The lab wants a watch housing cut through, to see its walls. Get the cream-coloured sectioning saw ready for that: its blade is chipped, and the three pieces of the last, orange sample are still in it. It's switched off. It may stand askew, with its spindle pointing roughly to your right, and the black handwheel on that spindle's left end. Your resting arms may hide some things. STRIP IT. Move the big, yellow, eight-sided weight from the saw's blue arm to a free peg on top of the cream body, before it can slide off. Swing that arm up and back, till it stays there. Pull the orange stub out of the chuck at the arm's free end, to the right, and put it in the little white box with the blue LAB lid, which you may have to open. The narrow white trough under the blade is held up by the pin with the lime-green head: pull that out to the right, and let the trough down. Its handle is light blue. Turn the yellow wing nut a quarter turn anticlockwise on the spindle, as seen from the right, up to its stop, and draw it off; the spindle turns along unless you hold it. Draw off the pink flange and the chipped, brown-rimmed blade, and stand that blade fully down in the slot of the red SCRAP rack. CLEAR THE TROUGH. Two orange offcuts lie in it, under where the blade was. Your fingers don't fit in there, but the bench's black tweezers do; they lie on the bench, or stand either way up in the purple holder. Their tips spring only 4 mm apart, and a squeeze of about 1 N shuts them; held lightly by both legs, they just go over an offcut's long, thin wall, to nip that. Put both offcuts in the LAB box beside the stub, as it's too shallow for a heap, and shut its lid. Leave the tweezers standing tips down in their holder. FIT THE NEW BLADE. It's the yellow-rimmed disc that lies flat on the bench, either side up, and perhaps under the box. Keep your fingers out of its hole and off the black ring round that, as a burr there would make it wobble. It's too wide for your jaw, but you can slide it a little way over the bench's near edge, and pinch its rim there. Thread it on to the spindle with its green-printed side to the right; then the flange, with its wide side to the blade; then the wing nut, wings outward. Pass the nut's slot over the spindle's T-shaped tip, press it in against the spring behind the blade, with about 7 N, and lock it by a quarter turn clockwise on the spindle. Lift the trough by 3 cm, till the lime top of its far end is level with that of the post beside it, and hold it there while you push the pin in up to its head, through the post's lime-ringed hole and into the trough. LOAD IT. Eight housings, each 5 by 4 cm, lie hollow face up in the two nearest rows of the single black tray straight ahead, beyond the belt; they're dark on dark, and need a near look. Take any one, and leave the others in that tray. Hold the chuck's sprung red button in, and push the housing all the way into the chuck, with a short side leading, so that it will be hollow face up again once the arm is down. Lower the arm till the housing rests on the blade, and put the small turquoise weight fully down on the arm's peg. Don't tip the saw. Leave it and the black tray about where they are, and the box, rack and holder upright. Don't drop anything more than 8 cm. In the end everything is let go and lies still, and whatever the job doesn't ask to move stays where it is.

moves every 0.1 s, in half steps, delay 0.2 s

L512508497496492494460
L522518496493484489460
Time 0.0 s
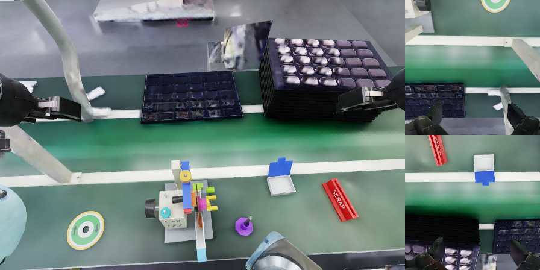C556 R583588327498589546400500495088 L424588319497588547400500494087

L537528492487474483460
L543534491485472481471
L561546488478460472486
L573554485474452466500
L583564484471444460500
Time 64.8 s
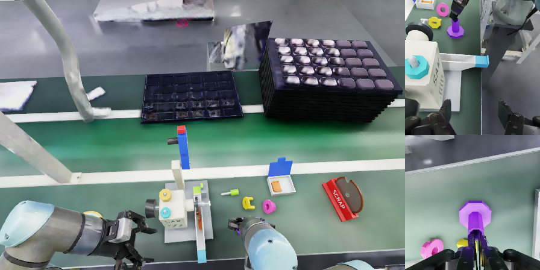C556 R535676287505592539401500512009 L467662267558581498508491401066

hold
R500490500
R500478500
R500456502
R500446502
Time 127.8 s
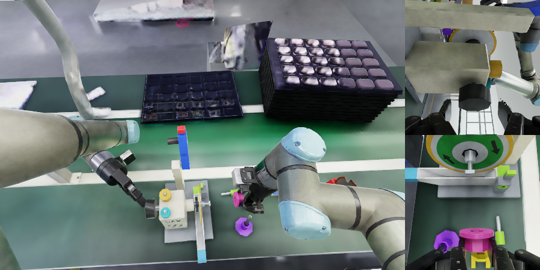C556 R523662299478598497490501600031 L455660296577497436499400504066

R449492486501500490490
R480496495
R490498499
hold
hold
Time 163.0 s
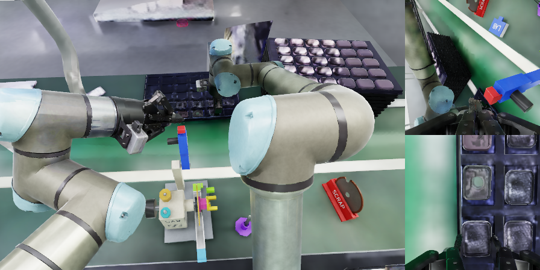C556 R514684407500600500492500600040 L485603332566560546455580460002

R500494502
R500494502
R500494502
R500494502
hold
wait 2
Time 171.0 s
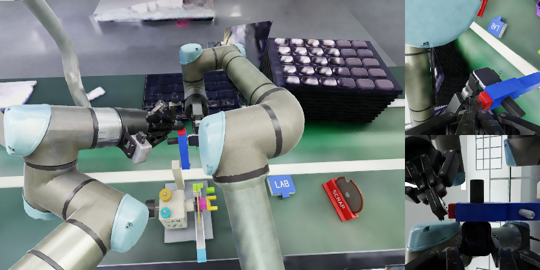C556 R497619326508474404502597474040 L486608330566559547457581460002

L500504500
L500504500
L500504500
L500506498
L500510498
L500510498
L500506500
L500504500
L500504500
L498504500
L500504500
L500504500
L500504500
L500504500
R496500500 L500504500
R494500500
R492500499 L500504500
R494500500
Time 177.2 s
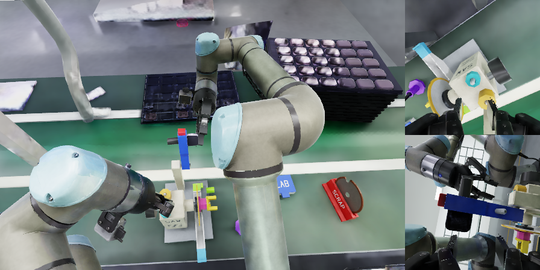C556 R501630331482507402474596511054 L473641288518597518419504559037

R512526501553542540500 L497514492502508506500
R504518498551542540500 L498506496
R487506491551542540500
R479498489551544540500
R465490484553544540500
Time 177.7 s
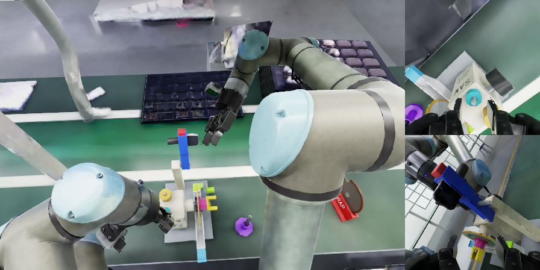C556 R503636331449531419459574554054 L473644286515597518423500564037

R461486483553544540500
R461484483548538535500
R467484486542534531500
R477488490529522520500
R484492493519516513500
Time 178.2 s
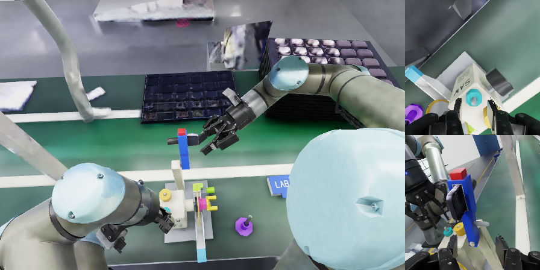C556 R495633327417535457468532589054 L473644286515597518423500564037

R492496499508506507500
hold
hold
hold
hold
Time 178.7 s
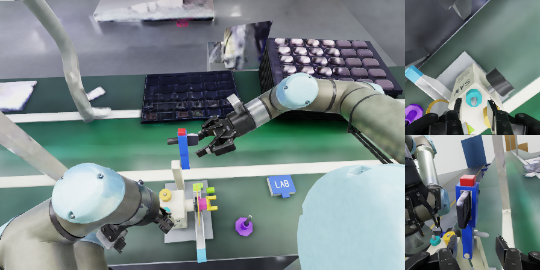C556 R493632327413534463471525592054 L473644286515597518423500564037

R490504495
R481508491
R465514484
R459516481
R459516481
R467512486
R483504491506498502500
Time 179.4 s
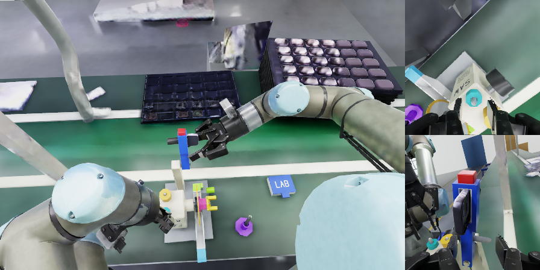C556 R486635324413534463471525592054 L473644286515597518423500564037

R493500491512496505500
R501496492520492507500
R501496492522492507500
R501494488531488512500
R501492484539486517500
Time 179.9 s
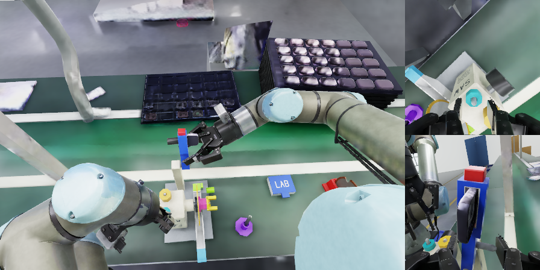C556 R484635322414534463466516593054 L473644286515597518423500564037

R502494478551480522500 L500510502498502500500
R504494474556478524500 L502520504
R502498472560476526500 L506534506
R504500470562476526500 L508540507
R502504470560476526500 L506536506
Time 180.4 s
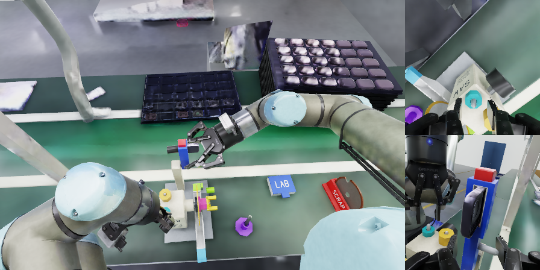C556 R485634318413534463454474585054 L473647286515597517424501565037

R504506470562476524500 L504528504
R504512472562476524500 L502514502
R504514474562476526500 L502508502
R502518476562474526500 L502502500498500500463
R502520478560474526500 L500500500498500500463
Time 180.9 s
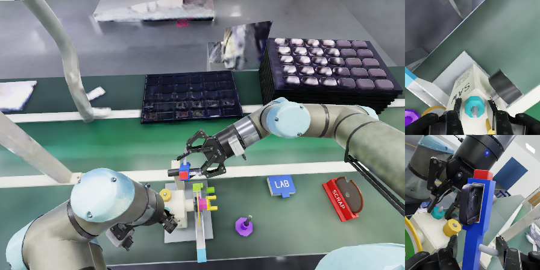C556 R485636311413534464451430552054 L474652287515597517424500565037

R501520482556478524500 L500500500498500500464
R501520486553480524500 L500498502500500500473
R501516492541486517500 L502498502500500500473
R500512494533488512500 L502498500500500500473
R500508496522492507500
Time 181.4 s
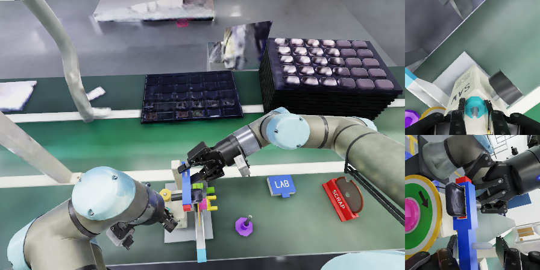C556 R485640308413534463461409509054 L474653287515598516424501565027

R502506496518492507500
R502504498510496505500
hold
hold
hold
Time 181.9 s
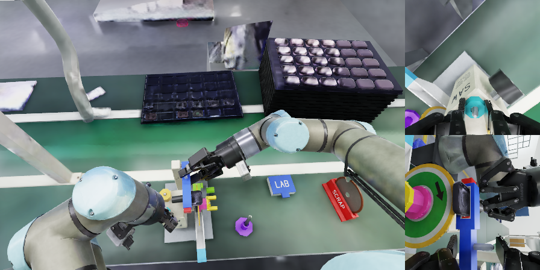C556 R486641307413534463465407496054 L474652287515598516424501565027

hold
R508498503 L500488500
R518494507 L500474500
R543482517 L500450500
R562474526 L500436500
R590464538 L500418504
R601460543 L502410506
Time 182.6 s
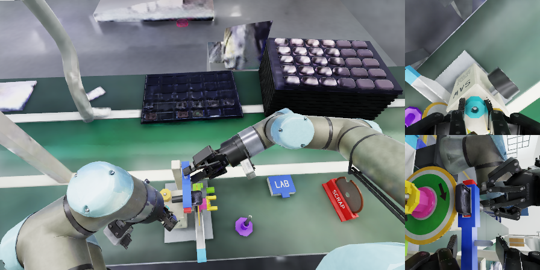C556 R492639310413534463465406497054 L474645287515598516424501565027

R599462543 L516422529
R584466536 L533444548
R556478524 L549476578
R539484517 L560490588502500500490
R518494507 L554502584
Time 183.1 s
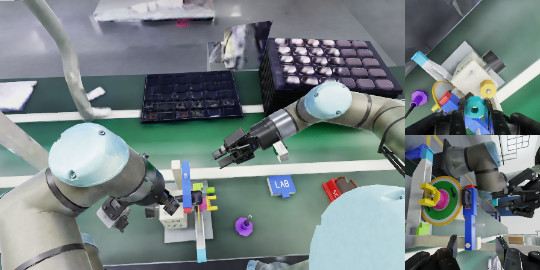C556 R512631318413534464465406496054 L481630297515598516424501565027

R508496505 L545502569
L525510540
L515518521
L504516502
L500510500
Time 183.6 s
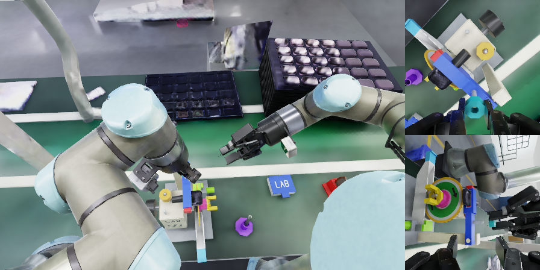C556 R514631319413534464465406496054 L488631308515597517424500565027

L498504498
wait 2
L498508500502500502490
L498512500
L500518500
L500518500
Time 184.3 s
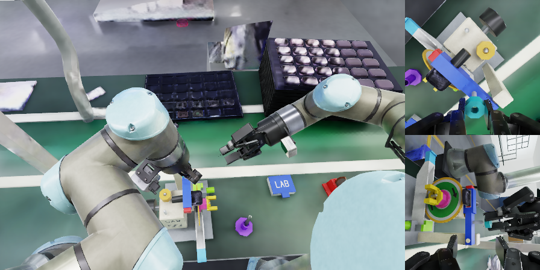C556 R514631319413534464465406496054 L488633309514597518424499565027

L500524500
L500528500
L500528500
L500526500
L500516500
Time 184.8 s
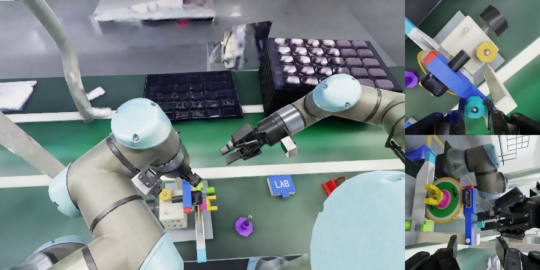C556 R514630319413534464465406496054 L488638309514597518424499565027

L500508500
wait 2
L500498500
L500496500
L500494500500500500514
L500494500500500500508
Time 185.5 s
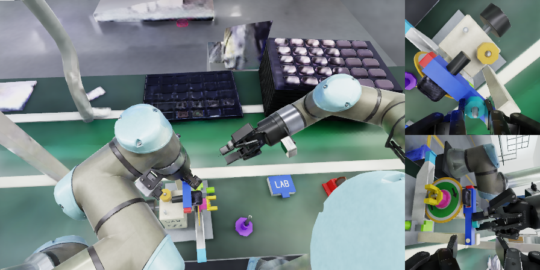C556 R514630319413534464465406496054 L488640309514597518424499565027

L498484498500500500508
L498476496
L491456489
L483442485
L462442475502500500525
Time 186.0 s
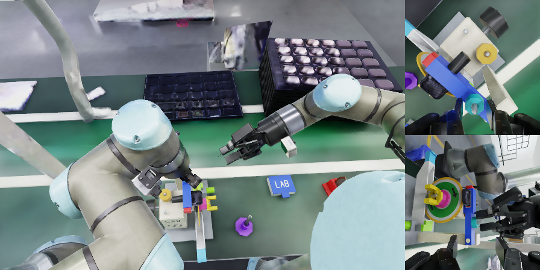C556 R514630319413534464465406496054 L487635307513598517424499565035

L446452470502500500525
L430462463502500500524
L428464461500500500511
L446472470
L463480481
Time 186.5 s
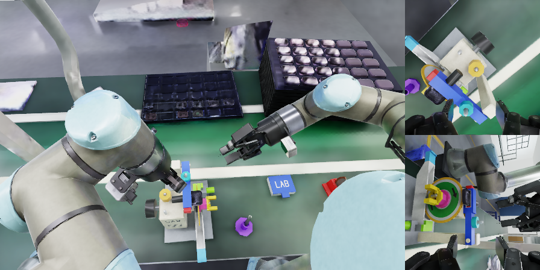C556 R514630319413534464465406496054 L476625301513597518424498565060

L484492493
L492494495
hold
hold
hold
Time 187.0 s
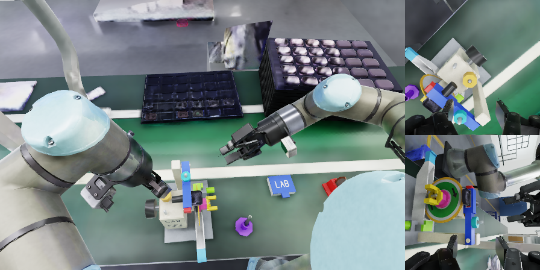C556 R514630319413534464465406496054 L471623298513597518424498565060

hold
hold
hold
hold
hold
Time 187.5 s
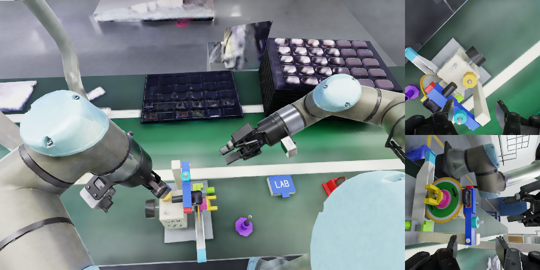C556 R514630319413534464465406496054 L471623298513597518424498565060

hold
hold
hold
hold
hold
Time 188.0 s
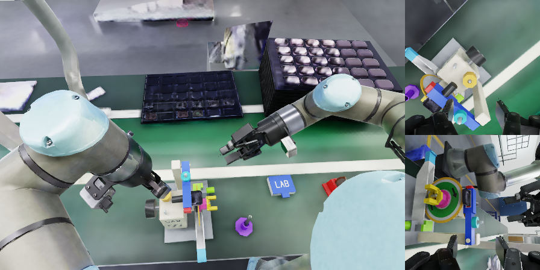C556 R514630319413534464465406496054 L471623298513597518424498565060

done
